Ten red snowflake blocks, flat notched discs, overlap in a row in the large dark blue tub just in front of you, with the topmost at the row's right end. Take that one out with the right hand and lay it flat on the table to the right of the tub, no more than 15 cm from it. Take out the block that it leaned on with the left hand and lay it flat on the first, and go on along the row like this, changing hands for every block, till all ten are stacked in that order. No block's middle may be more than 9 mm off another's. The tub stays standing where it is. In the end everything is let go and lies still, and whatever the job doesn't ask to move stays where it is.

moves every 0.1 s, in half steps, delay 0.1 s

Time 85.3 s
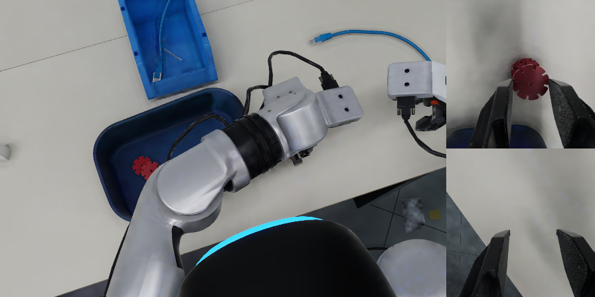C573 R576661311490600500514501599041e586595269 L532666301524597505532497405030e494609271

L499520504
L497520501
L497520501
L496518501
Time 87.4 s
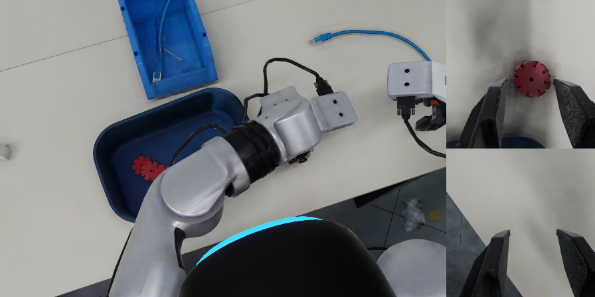C573 R576661311490600500514501599041e586595269 L531671302523597507533499406041e494612271

hold
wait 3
R500500500500500500505 L491472495499500502500
R500500500500500500505 L482442492
L476426490499502504500
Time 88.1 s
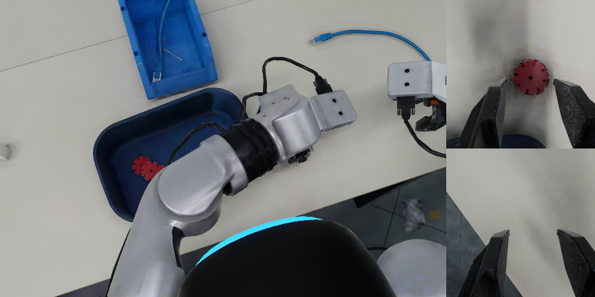C573 R576661311490600500514501599044e586595269 L529665302523597507534499406041e490609272

R473492494 L464436482
R445482487499498502500 L450446478
R427474485 L440450477499500504500
R419476483501496503500 L440460471
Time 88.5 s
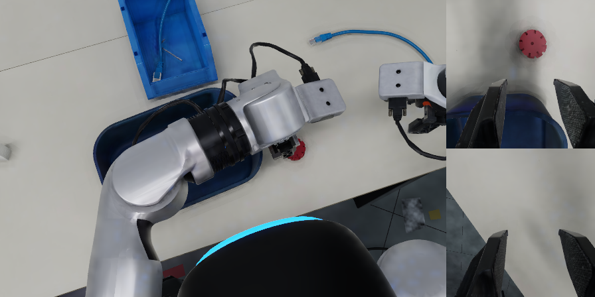C573 R570658309490599500513502599045e586594269 L521657300522597506534498406041e481604273

R419480483 L434468469
R418484481501496503500 L431472472499502502500
R417486482 L429478472e430470482
R420488481499496502500 L429484472499504502500e432466477
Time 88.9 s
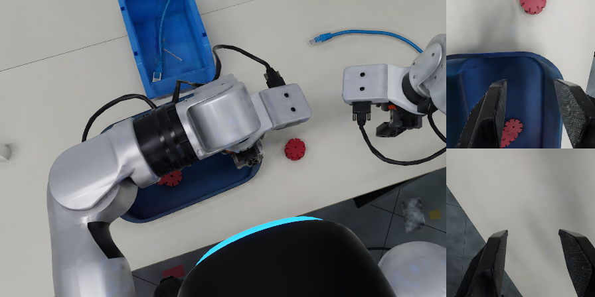C573 R556655307488599501513501599045e584594272 L508652295520598506534499406041e469601272

R419488483 L429488472
R422490482499496502500 L432494468497504503500
R420492481 L429494472
R422494482 L429496473
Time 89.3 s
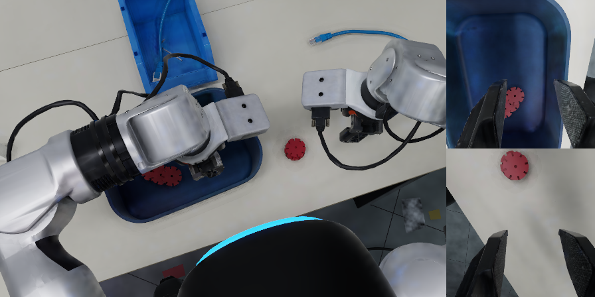C573 R540654304487599499510502599045e577596280 L493651290518598504534497406041e455596265

R422494482501498503500 L428498475501502503500e444474451
R422494482 L425498479e447476448
R423492484503498503500 L426500477501504504500
R424496482 L426502477
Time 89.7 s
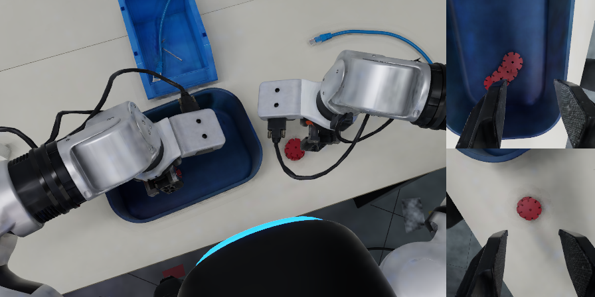C573 R526654300486599500508501600045e568599288 L480651285517598503535497406041e446593256

R425498485501498503500 L425504479503504505500
R424500482 L424502482503504505500
R424502482499498502500 L424504480503504505500
R422504482e430482516 L421506479
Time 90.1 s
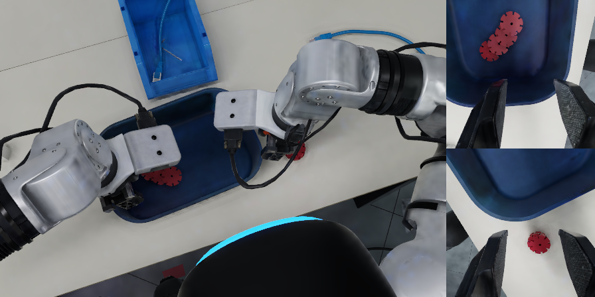C573 R513655297484599500507502600045e556602293 L466651280516599503535497406041e439592245

R423504484501496503500e434472511 L422506480501502504500
R426512483 L422506480501504504500
R424520480 L420506481500504506500
R424518482499498502500 L416506480500502506500
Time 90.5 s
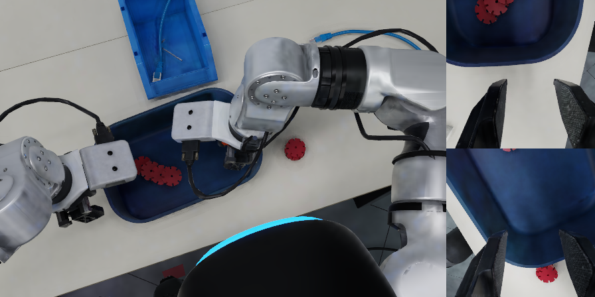C573 R499658294484599499505502600045e544602294 L453652276515599502534497406041e436592235

R424520487 L418506481500502506500
R426524489503496503500 L416504480
R428524494505496504500 L419502479
R453512502506498502500 L445500487
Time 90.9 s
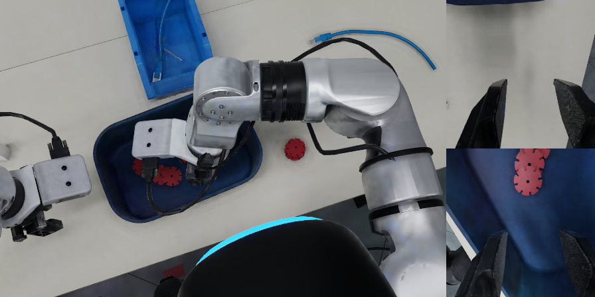C573 R487663291483598497504503600045e533604293 L440653272514599502534498406041e434593229

R468518502 L472500495
R474526502506498502500 L491500501
R471530497505496504500 L494500500
R479526500504496501500 L494500500
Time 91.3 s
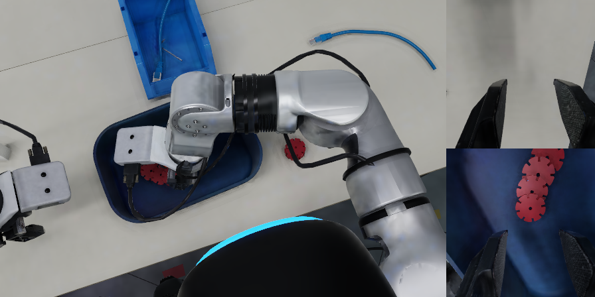C573 R483668291482598499504502600045e528607292 L439653272513599502533498406041e434593227

R482520498 L494500500
R484516499 L494498500
R487514500 L496498501
R490510499
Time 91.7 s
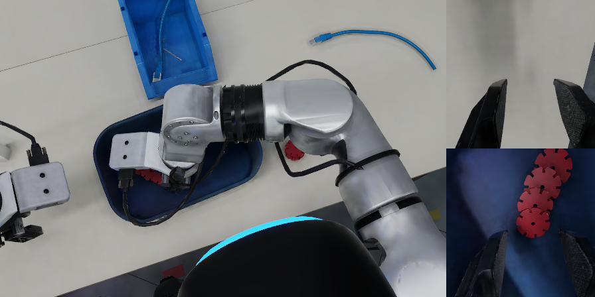C573 R481671291482598499504502600045e526609291 L438653272513599502533498406041e434593227

R492510500
R494510498
R494510498
R496506499
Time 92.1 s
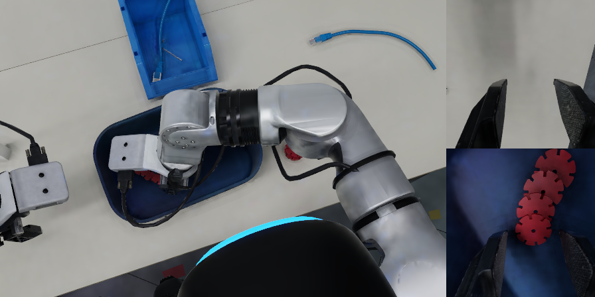C573 R481673291482598499505502600045e526610290 L438653272513599503533498406041e434593227

R496502499
R496498499
R496496499
R496496499
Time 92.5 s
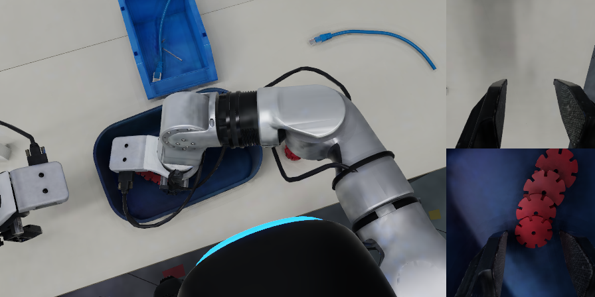C573 R481674290482598499504502600045e525611290 L438653272513599503533498406041e434593227

R496496499
R496496499
R496496499
hold
hold
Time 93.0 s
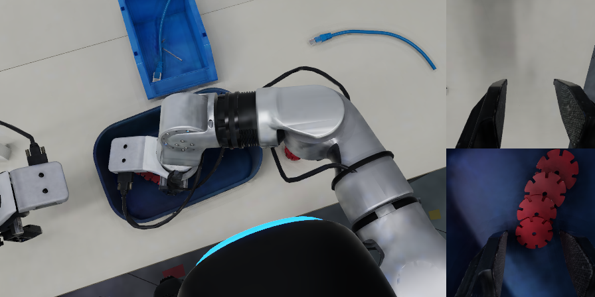C573 R481674291482598499504501600045e525610290 L438653272513599503533498406041e434593227

hold
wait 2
R499502502499498502481
R499504502501498503481
R499502502501500503488
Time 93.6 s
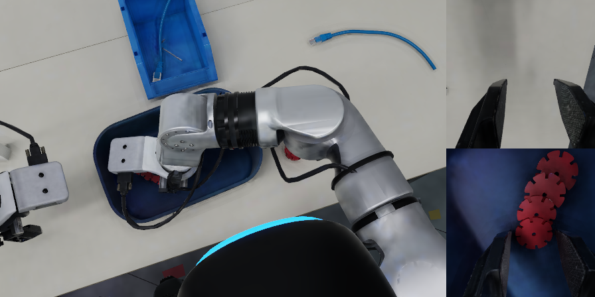C573 R480674291481598500502501600030e525610290 L438653272513599503533498406041e434593227

hold
R504502501
R503504499
R503504499498502499506
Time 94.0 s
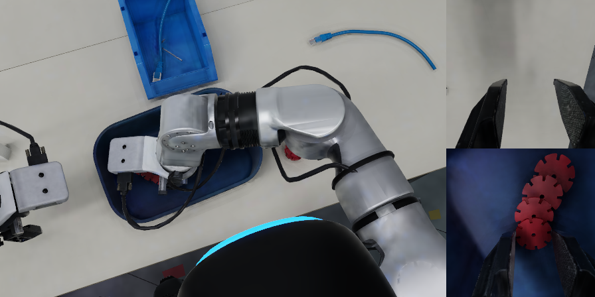C573 R480674291481598501503500600030e525610290 L438653272513599503533498406041e434593227

hold
hold
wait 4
R530468503499492497500
R558436510500486494500
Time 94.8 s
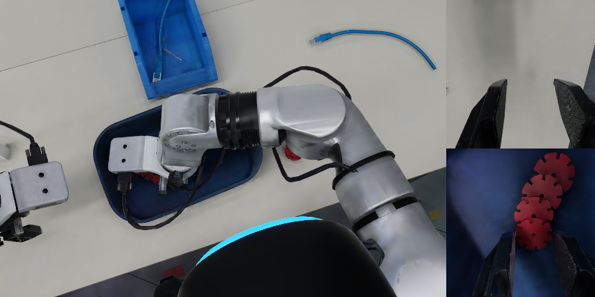C573 R484671292482598500503500600030e530607292 L438653272513599503533498406041e434593227

R587418517500478492500
R591420512502474494500
R589438515502478494500
R579452514504480495500
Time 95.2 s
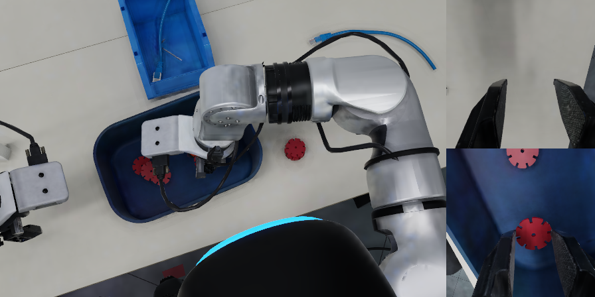C573 R500659295486599497492502600030e542599294 L438653272513599503533498406041e434593227

R570460516506482495500
R576468520506482495500
R575476521506482495500
R576482524506482495500
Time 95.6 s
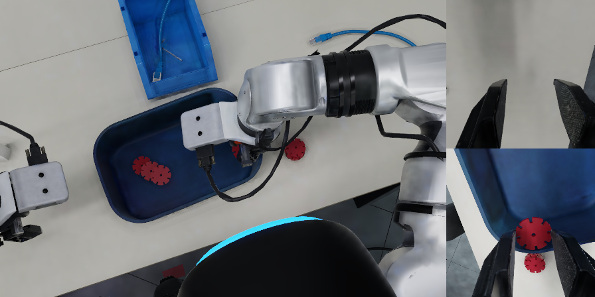C573 R512655297489599496484503599030e553594293 L438653272513599503533498406041e434593227

R573500523506482495500
R573516523506482495500
R569526522506482495500
R544518514505488497500
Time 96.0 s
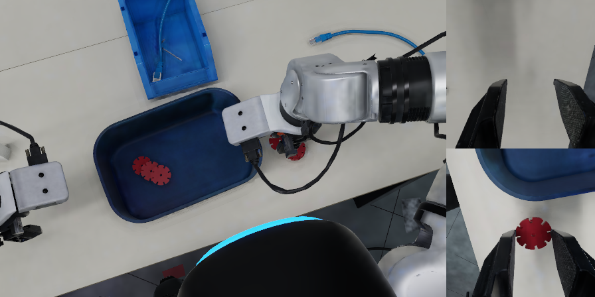C573 R525656300492600496476502597030e563592289 L438653272513599503533498406041e434593227

R524528510503488497500
R512538508503490497500
R512542508503490497500
R508534513504492499500
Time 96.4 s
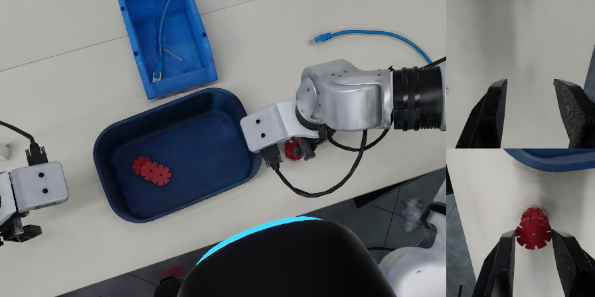C573 R529663300494600494470504595030e567594288 L438653272513599503533498406041e434593227

R507526513506494500500
R507520513506496500500
R505516510504496499500
R505514510
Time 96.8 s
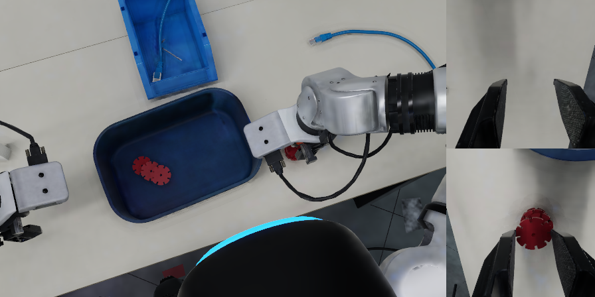C573 R530667300495600495467503594030e567597289 L438653272513599503533498406041e434593227

R503514511
R501516511
R499514510
R500508508
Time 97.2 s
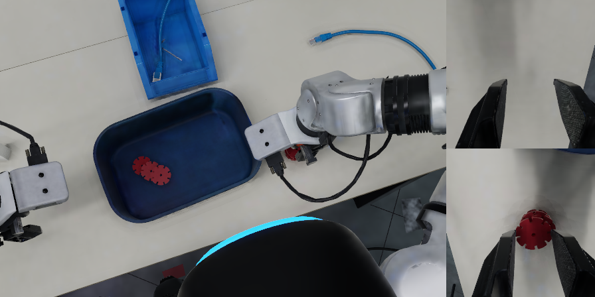C573 R531670300495600494467504594030e566598289 L438653272513599503533498406041e434593227

R501502509
R501498509
R500498506
R501498509
R502498507
R500498506
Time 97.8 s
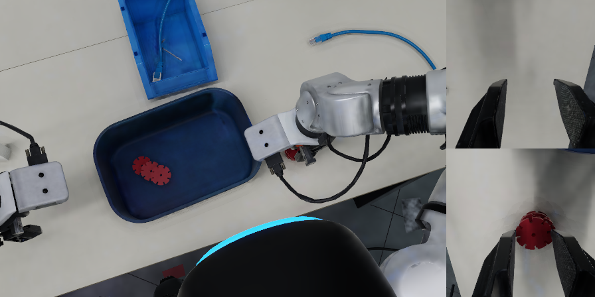C573 R531670301495600495467503594030e566598289 L438653272513599503533498406041e434593227

R501498504
hold
hold
hold
hold
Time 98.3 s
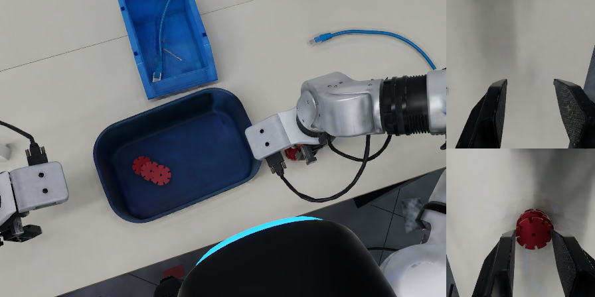C573 R531670301495600496467502594030e566598289 L438653272513599503533498406041e434593227

R499500502502500501514
R500500500500500500511
R498500499500500500506
hold
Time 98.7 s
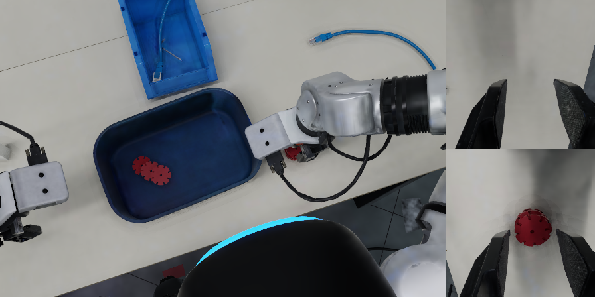C573 R531670301495600497467501594041e567598289 L438653272513599503533498406041e434593228

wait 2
R522488503500506500500 L527494515499512502505
R544474507499514502500 L552488527499524502505
R556466509499518502500 L569484534499530502500
R560476508497518501500 L573492535500532500500
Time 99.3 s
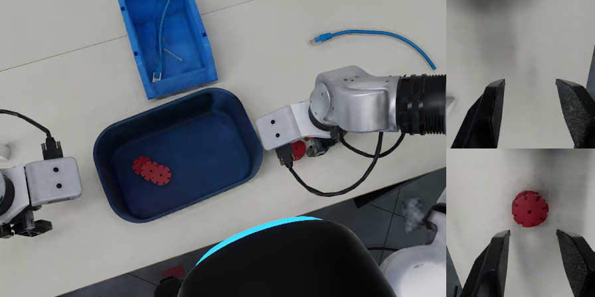C573 R538666304494600498476500597041e573596285 L446652276512599501521498402045e435593233

R565484508497518501500 L574500538500532500500
R568488509499518502500 L574504538500532500500
R571490514499520502500 L572510537503530499500
R572492516499520502500 L572516537503530499500
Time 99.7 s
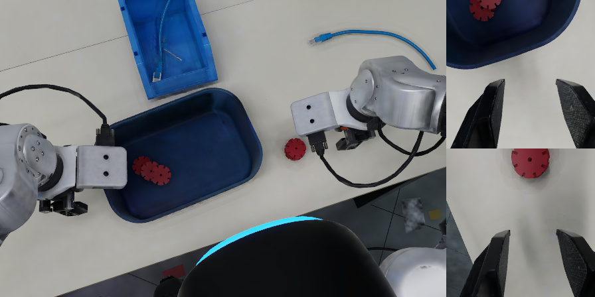C573 R548663305492600498487501599041e579594278 L457653281511599497503497400045e437593242

R572494516499520502500 L570520537503530499500
R576496513498520499500 L565530535503530499500
R576498511498520499500 L561538534502530501500e527536555
R574498511498520499500 L556542534504530501500e530538551
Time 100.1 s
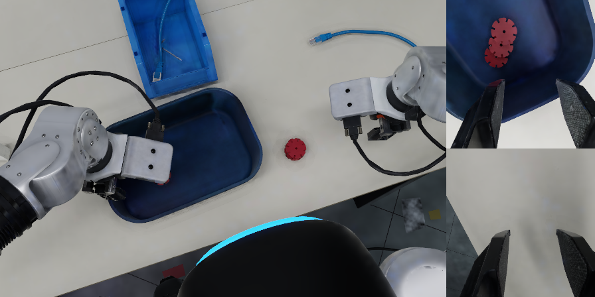C573 R561661308491600500499500600041e583593273 L470659286512599494484496401045e441596252

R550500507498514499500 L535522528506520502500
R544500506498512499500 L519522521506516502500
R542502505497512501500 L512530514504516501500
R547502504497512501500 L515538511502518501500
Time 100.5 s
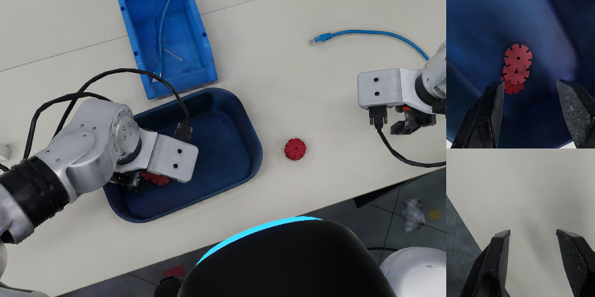C573 R568661310490600500507500600041e585593270 L475665289512599494473497404045e445601257

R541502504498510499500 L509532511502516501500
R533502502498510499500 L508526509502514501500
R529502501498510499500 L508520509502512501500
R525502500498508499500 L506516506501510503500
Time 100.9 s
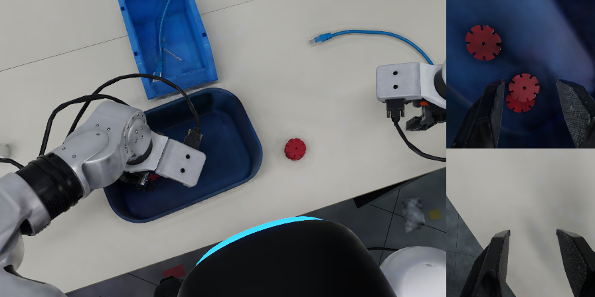C573 R574660311490600501511500599041e585593269 L477670291512599493466497406045e447605260

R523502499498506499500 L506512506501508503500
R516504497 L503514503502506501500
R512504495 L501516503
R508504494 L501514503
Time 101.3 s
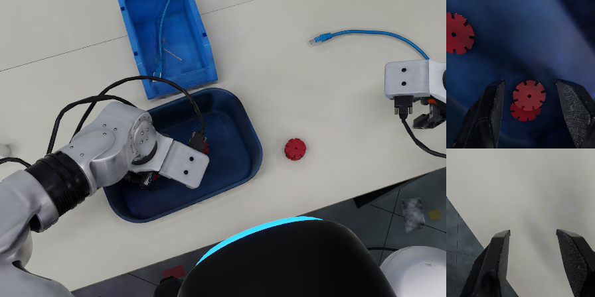C573 R575660312490600501513500599041e585594269 L477673291512599493463498407045e447607261

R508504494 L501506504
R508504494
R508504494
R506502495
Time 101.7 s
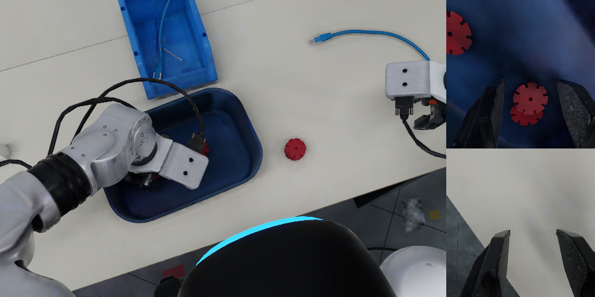C573 R576661311491600501513500599041e585594269 L477674291512599493463498407045e448607261

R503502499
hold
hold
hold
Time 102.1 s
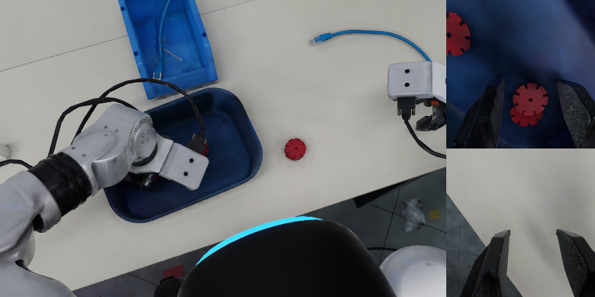C573 R577661311491600501514501599041e586594269 L477674291511599493463498407045e448607261

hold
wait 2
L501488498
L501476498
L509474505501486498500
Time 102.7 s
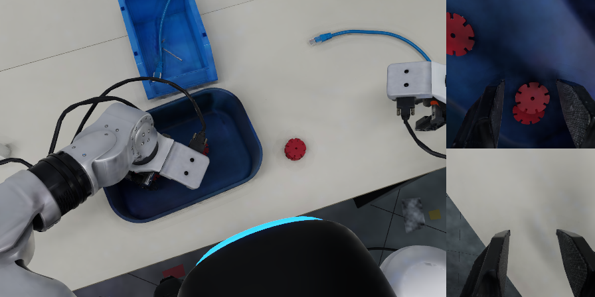C573 R576661311491600501514501599041e585594269 L477672292511599494461499408045e448607261

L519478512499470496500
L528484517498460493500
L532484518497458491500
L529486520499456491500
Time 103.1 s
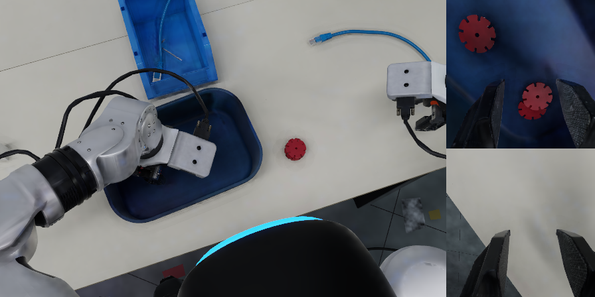C573 R576661311491600501514501599041e585594269 L481669294514599496478499403045e450606262

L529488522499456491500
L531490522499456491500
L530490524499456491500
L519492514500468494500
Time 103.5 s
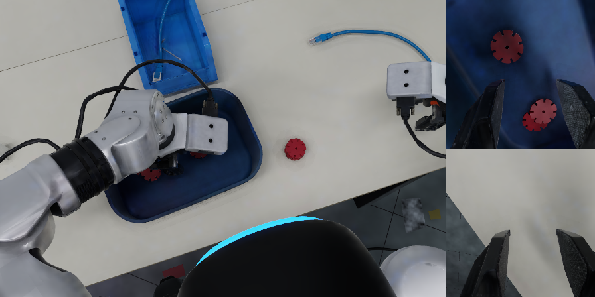C573 R576661311491600501514501599041e585594269 L487667298518598500502500400045e453607265

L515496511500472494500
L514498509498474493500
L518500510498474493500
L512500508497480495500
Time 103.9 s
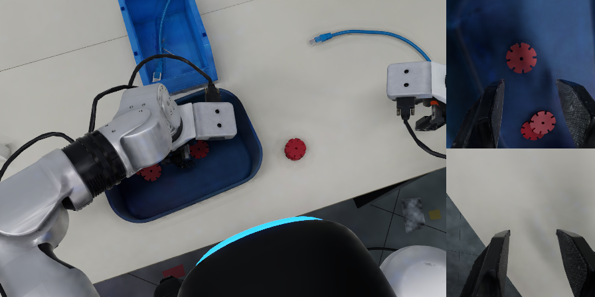C573 R576661311491600501514501599041e585594269 L490667300520598503516500401045e455608266

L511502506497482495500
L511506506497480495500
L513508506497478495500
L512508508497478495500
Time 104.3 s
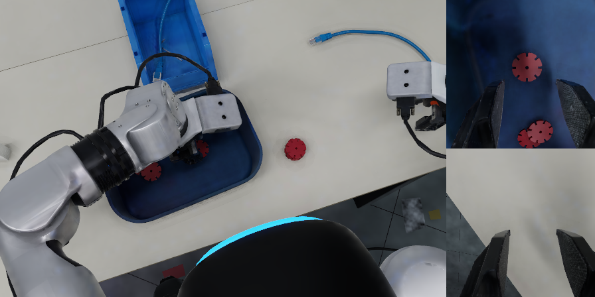C573 R576661311491600501514501599041e585594269 L492668302521598505526499404045e457609267

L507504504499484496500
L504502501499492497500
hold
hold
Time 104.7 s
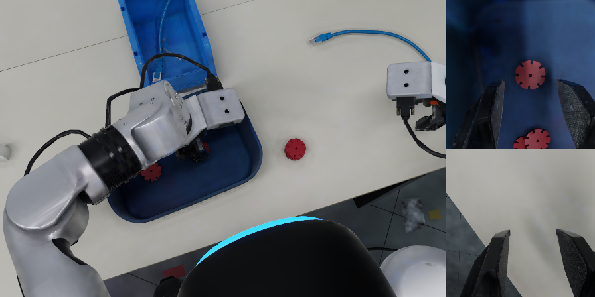C573 R576661311491600501514501599041e585594269 L492668303522597507532499405045e458611268

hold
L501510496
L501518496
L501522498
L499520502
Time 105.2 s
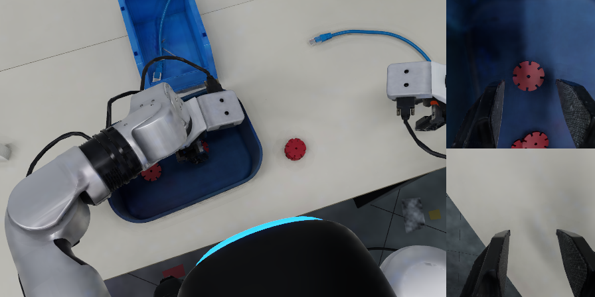C573 R576661311491600501514501599040e585594269 L493670302523597505533498406045e458612268

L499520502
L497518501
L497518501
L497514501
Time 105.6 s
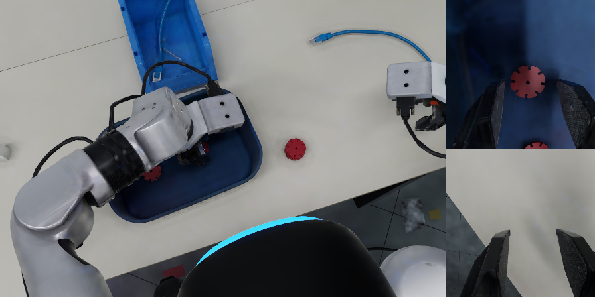C573 R576661311491600501514501599040e585594269 L493674302523597505533497406045e459614268

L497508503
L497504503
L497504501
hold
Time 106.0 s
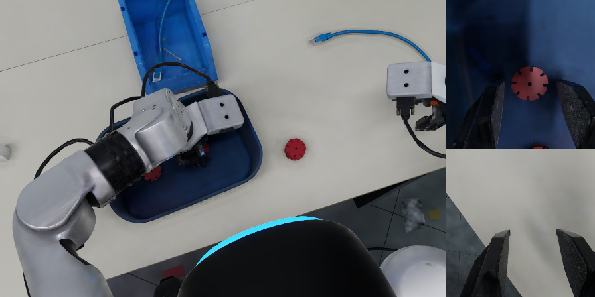C573 R576661311491600501514501599040e585594269 L493674302523597505533497406045e459614268

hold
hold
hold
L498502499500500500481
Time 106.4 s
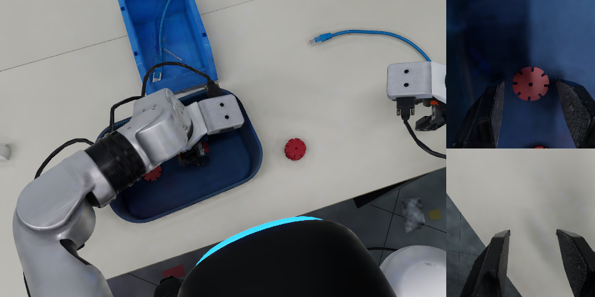C573 R576661311491600501514501599040e585594269 L493674302523597506533498406045e459614268

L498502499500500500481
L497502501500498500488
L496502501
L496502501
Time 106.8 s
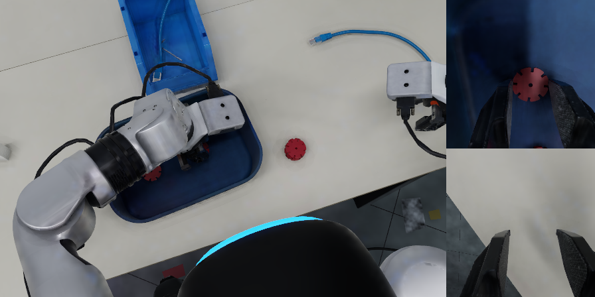C573 R576661311491600501514501599040e585594269 L493674302523597506533498406030e460612268

hold
L497500501500498500506
L519460500
L540420500
L581398494
L608402490497502495500
L602430488495500496500
